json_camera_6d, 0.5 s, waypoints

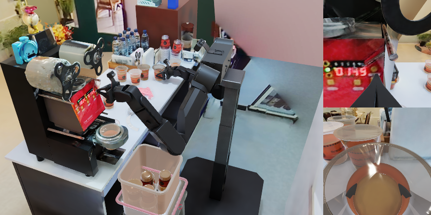R -19 -249 2263, -87 6 49, 39 -53 76, 64. L -293 -77 1437, -92 -9 38, 37 -52 77, 0. Camera 1118, 0 -83 -56
{"right": {"position": [-0.019, -0.249, 2.263], "rotation": [-0.305, -0.849, -0.432, 0.391, -0.525, 0.756], "gripper": 0.064}, "left": {"position": [-0.293, -0.077, 1.437], "rotation": [-0.131, -0.849, -0.511, 0.372, -0.520, 0.769], "gripper": 0.000}}

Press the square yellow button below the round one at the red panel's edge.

{"right": {"position": [-0.021, -0.266, 2.243], "rotation": [-0.307, -0.866, -0.394, 0.382, -0.491, 0.783], "gripper": 0.023}, "left": {"position": [-0.273, -0.078, 1.428], "rotation": [-0.138, -0.840, -0.524, 0.378, -0.534, 0.756], "gripper": 0.000}}
